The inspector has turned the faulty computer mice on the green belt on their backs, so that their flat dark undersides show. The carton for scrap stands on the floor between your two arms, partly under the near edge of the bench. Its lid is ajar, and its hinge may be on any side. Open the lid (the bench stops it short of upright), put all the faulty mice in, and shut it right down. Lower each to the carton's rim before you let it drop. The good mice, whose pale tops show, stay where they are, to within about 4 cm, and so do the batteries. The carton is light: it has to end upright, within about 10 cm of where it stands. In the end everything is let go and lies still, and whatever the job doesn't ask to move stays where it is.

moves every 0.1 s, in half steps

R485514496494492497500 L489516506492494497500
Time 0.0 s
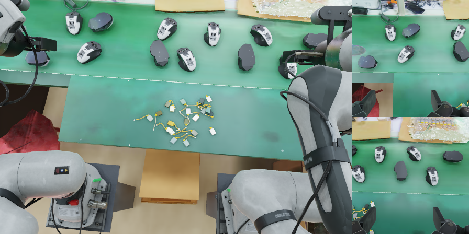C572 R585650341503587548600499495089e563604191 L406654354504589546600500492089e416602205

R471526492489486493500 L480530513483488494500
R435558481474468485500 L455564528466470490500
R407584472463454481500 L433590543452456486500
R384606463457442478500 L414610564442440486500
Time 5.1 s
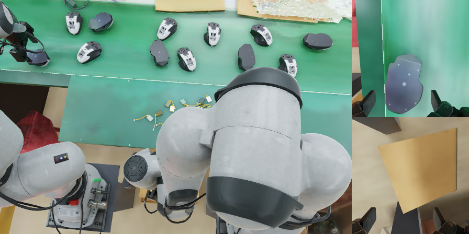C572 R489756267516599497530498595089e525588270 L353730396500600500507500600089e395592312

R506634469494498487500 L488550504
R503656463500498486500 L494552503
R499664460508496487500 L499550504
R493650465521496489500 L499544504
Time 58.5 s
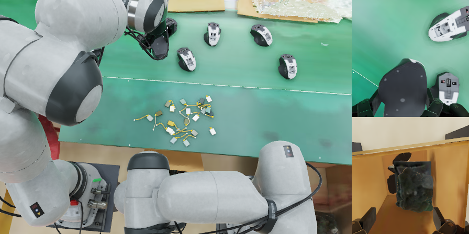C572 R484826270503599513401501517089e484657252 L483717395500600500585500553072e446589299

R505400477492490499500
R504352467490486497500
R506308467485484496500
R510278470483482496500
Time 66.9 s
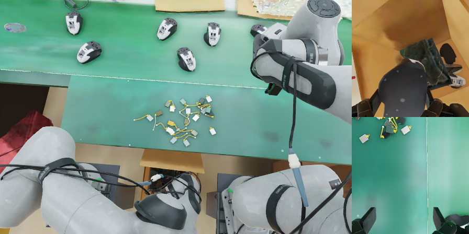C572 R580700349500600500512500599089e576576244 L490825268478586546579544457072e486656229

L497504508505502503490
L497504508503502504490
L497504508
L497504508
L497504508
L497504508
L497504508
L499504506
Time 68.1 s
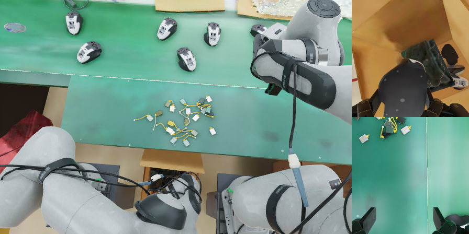C572 R580701349500600500512500599089e576576244 L490826270477585548577546456072e486657229

hold
hold
L498502498500500500518
L498502498500500500518
L498502498500500500518
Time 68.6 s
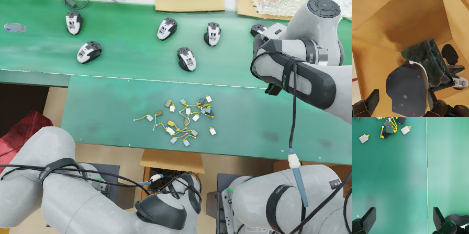C572 R580701349500600500512500599089e576576244 L489826270477585548577546456085e486657229

L500500498500500500509
L501480490500496500494
L502462482500494498494
L505416465499488494480
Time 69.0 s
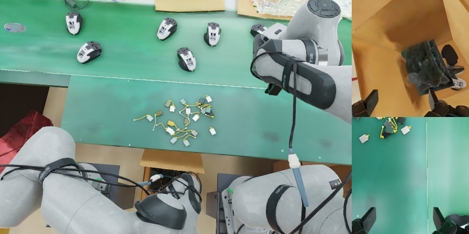C572 R580701349500600500512500599089e576576244 L490825269477585548578545457081e486655229

L505372451497482490484
L505328447494474485470
L501300449494470483480
L498284470491464479466
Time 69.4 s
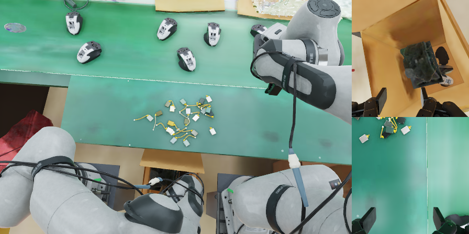C572 R580701349500600500512500599089e576576244 L495807262479588543585538464054e483638229

L495280491489460475474
L493286521484456472470
L494294541480452470481
L494308561476450469479
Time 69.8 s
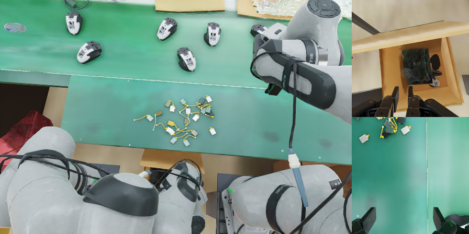C572 R580701349500600500512500599089e576576244 L499779267483592535595525480019e474611238

L498322573473450467488
L497348581476454469483
L495372583478460473493
L493412564485470478493
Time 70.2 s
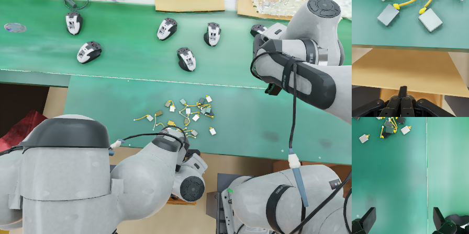C572 R580701349500600500512500599089e576576244 L501759283488596525599512501001e463593255

L492446547490480483500
L492472517492490489500
L495488497495496491500
L498494488495500493500
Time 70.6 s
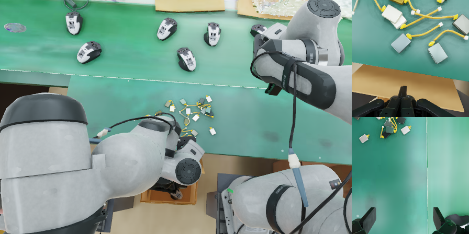C572 R580701349500600500512500599089e576576244 L500754288490597522599509508001e458589260

L498494488497500492500
L498494488497500494500
L498494488497500494500
L498494488497500494500
L498494488497500494500
L498494488497500494500
L498494488497500494500
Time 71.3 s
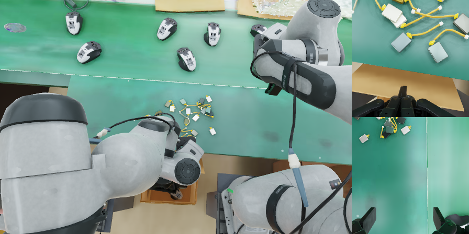C572 R580701349500600500512500599089e576576244 L500754288490597522599508507001e458588260

L499492490497500494500
L499492492
L499492496
L502494498
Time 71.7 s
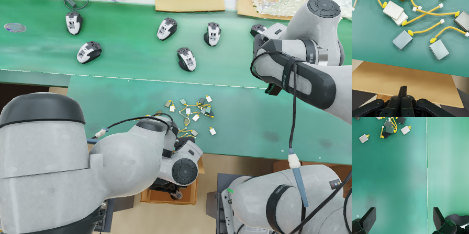C572 R580701349500600500512500599089e576576244 L500754287492598521600507507001e458588260

L502496498
L502496498
hold
hold
L503518508495496497500
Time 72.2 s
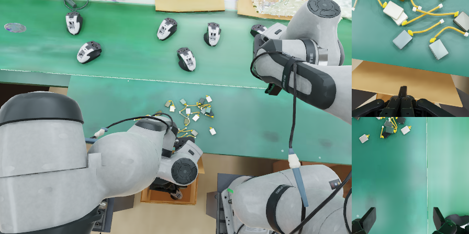C572 R580701349500600500512500599089e576576244 L500754287493598520600506507001e458588261

L506538515493494493500
L504566518493494495500
L500590518496496499500
L497594490
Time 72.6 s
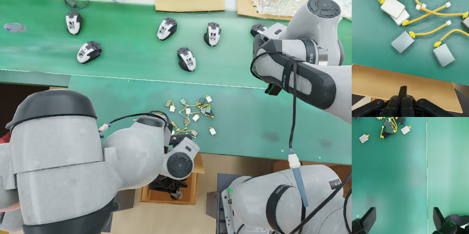C572 R580701349500600500512500599089e576576244 L499759288496598517599503510001e463592262

L499590462501504504500
L499586436501506504500
L499584421503506504500
L495600408503506504500
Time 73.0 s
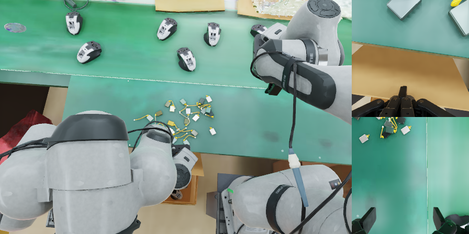C572 R580701349500600500512500599089e576576244 L498769280495598517600504506001e471600255

L494616400505506505500
L494644412505506505500
L496668428505508503500
L498688456504508501500
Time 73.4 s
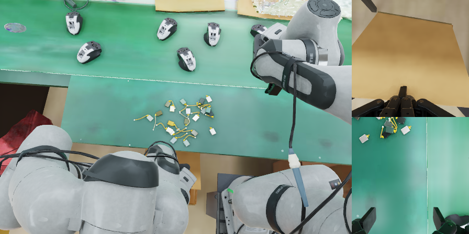C572 R580701349500600500512500599089e576576244 L496784267494598519600506501001e479614243

L499702478504508501500
L502702498504506499500
L503698506504506497500
L503674506504506497500
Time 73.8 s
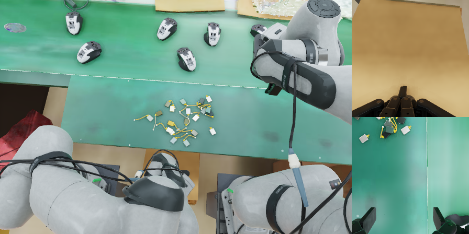C572 R580701349500600500512500599089e576576244 L496807266495598521600506497001e487638236

L500654502501506496500
L501626496501506496500
L499604492
L499584490
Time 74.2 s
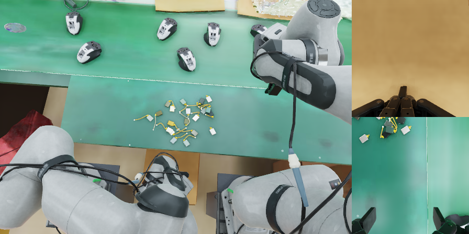C572 R580701349500600500512500599089e576576244 L497822267497597522600504493001e489654234

L497572490500502498500
L495554491
L491542493
L489534493
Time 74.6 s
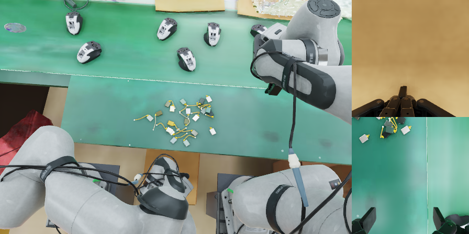C572 R580701349500600500512500599089e576576244 L498826266498597523600504492001e488660233

L489530493
L489528493
L489526493
L488504484496494501514
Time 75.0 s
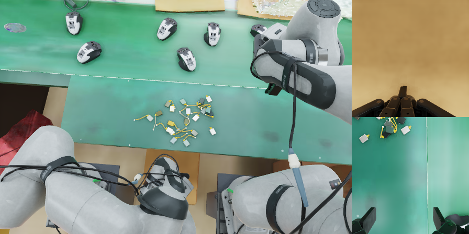C572 R580701349500600500512500599089e576576244 L498827266499597523600503492002e488659233

L486484472492488499506
L487434449486480498517
L485388431480470499509
L484344428476466501528
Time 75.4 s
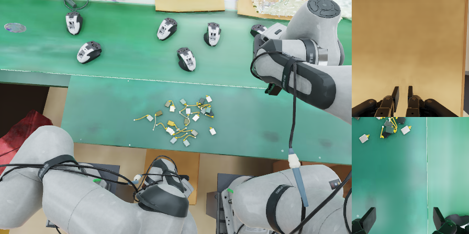C572 R580701349500600500512500599089e576576244 L500819260500598517600500498020e488651235

L484314429474464502518
L482296442476468501533
L475288453478472503524
L470286470484480502532
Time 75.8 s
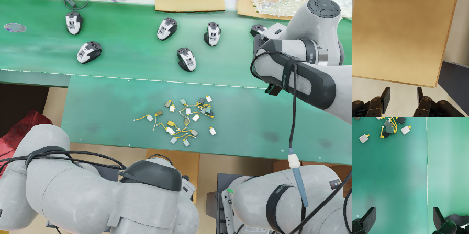C572 R580701349500600500512500599089e576576244 L502793252503600506599497512052e484624245

L469284480486488502523
L471296496492496499527
L473308506494502499518
L474346514496504501515
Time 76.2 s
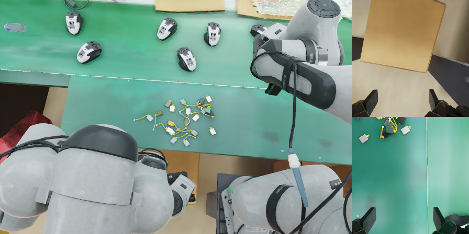C572 R580701349500600500512500599089e576576244 L502765251506600502599494515084e468598253

L476380513498506500506
L477428511498504502505
L481462507
L484488504
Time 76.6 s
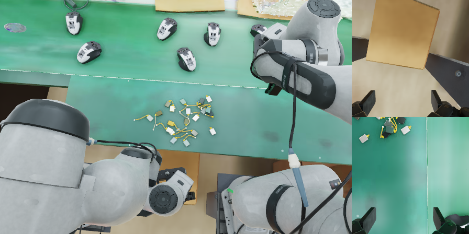C572 R580701349500600500512500599089e576576244 L500753252508600501599492514089e455587258

L488498504
L492502501
L494502501
L494502501
L494502501
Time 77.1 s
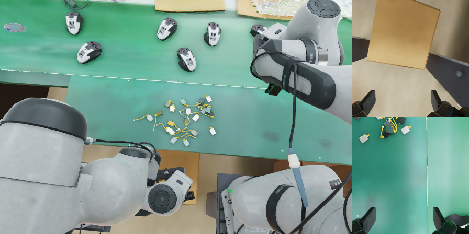C572 R580701349500600500512500599089e576576244 L499753252507600501599493514089e454586258

L494502501
hold
hold
hold
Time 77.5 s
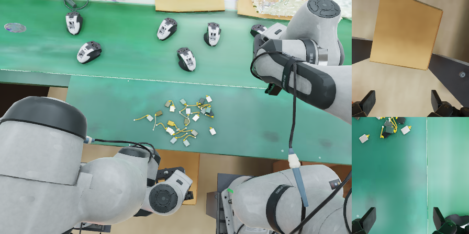C572 R580701349500600500512500599089e576576244 L498753252505600501599495514089e454586258

L506500499
L504500499
hold
hold
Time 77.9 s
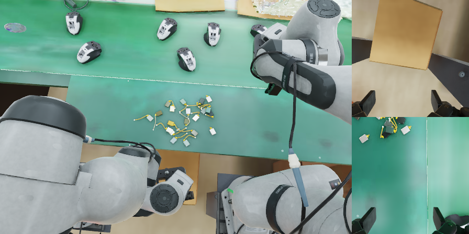C572 R580701349500600500512500599089e576576244 L499753252505600501599495513089e454586258

hold
hold
hold
hold
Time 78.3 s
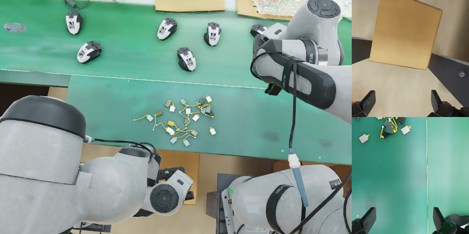C572 R580701349500600500512500599089e576576244 L499753252505600501599495513089e454586258

hold
hold
hold
hold
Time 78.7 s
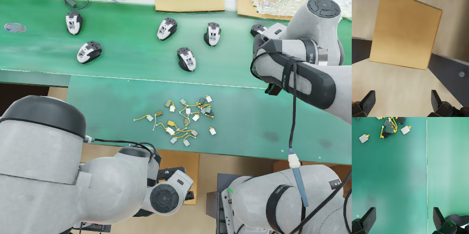C572 R580701349500600500512500599089e576576244 L499753252505600501599495513089e454586258

hold
hold
hold
hold
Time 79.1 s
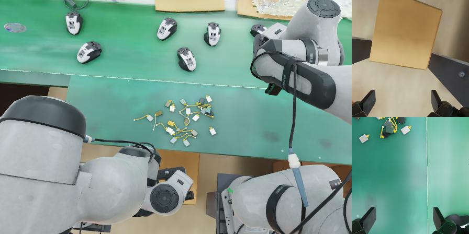C572 R580701349500600500512500599089e576576244 L499753252505600501599495513089e454586258

done
